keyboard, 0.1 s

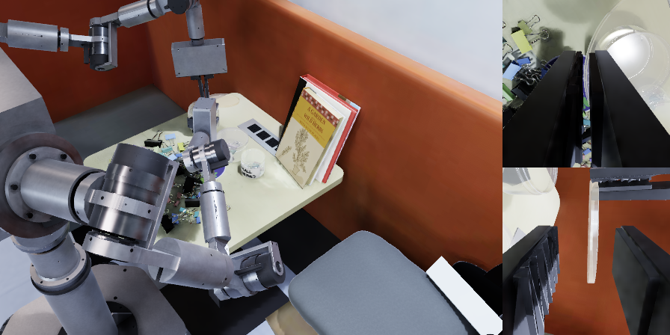R -110 758 1018, 9 27 96, 2 -96 27, 31. L -138 761 1101, 5 99 -9, 99 -4 10, 4. Camera 939, 0 69 72, 100 1 0

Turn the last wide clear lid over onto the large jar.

R> x1 L> x4
